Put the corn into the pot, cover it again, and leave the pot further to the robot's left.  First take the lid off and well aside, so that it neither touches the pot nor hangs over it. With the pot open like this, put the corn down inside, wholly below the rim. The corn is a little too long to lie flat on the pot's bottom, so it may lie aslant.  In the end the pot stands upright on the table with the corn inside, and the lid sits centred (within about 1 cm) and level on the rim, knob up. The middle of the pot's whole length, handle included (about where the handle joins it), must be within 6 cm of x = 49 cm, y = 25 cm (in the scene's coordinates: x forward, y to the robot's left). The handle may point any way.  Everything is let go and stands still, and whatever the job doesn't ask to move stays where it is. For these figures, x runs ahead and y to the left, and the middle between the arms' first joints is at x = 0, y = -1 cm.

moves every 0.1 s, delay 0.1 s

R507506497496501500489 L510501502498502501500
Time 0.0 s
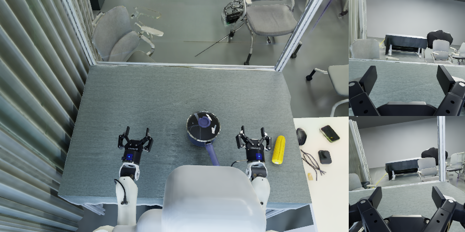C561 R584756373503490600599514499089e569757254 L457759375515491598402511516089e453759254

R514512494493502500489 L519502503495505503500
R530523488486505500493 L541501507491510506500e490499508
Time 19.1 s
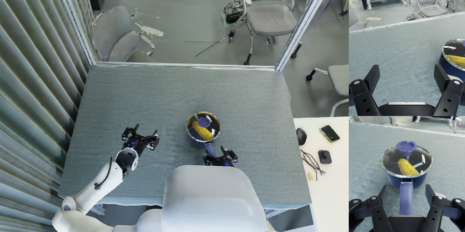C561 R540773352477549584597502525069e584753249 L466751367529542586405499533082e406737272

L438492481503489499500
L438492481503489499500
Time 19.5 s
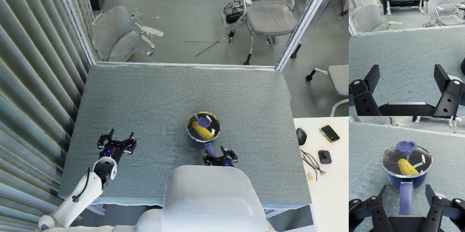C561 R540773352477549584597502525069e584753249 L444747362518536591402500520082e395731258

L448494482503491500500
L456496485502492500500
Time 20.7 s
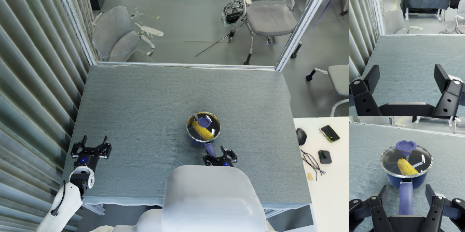C561 R541775353477549584597502525069e584753249 L417743355504531595400501504082e390723241

R497534504
R497527502
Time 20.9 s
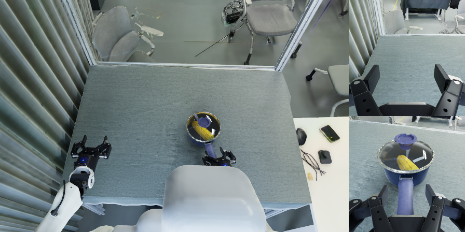C561 R540781354477549584597502525069e582754249 L417743355504531595400501504082e390723241

R498516502
R498506502501500501460
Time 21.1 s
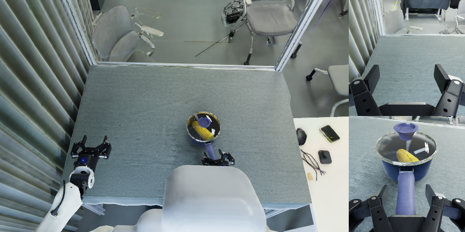C561 R540786354478549584597502525069e581754249 L417743355504531595400501504082e390723241

R499501501501500501460
R499500500500500500460
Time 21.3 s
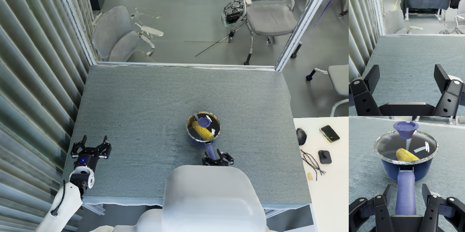C561 R540787354477549584597502525048e581754249 L417743355504531595400501504082e390723241

R499500499500500500461
R500500500500500500470
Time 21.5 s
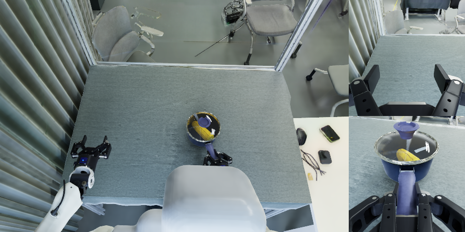C561 R540787354477548584597502525031e581754249 L417743355504531595400501504082e390723241

R500500500500500500470
R500500500500500500470
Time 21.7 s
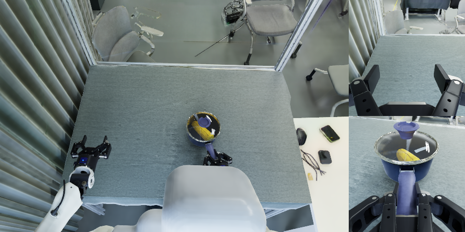C561 R540787354477548584597502525031e581754249 L417743355504531595400501504082e390723241

R498495500501499500490
R496489500
R483479501503495501490
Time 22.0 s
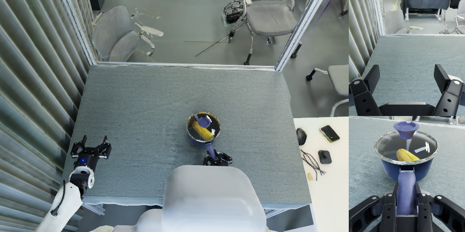C561 R540787354477549584597502525031e581754249 L417743355504531595400501504082e390723241

R472469503506492502490
R456476505505487502490
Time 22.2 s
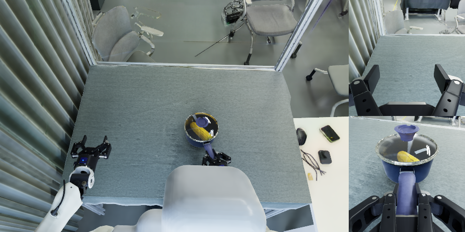C561 R536784353474549583596502529031e581754250 L417743355504531595400501504082e390723241

R446482509504485502490
R440489508503484501490
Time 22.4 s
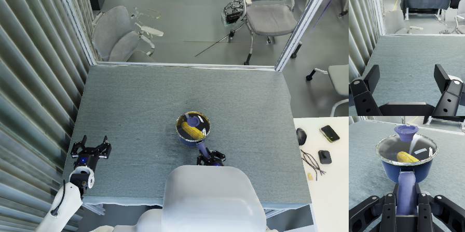C561 R527781354465547581592502538031e579755253 L417743355504531595400501504082e390723241

R441489508503484501490
R441489509503484502490
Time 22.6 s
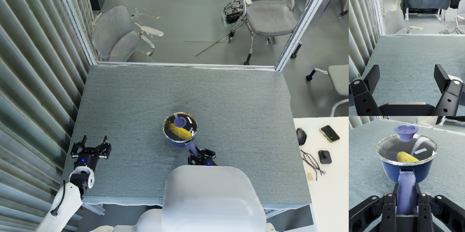C561 R515782354456548576587502549031e576755258 L417743355504531595400501504082e390723241

R441489509503484502490
R440488509503484502490
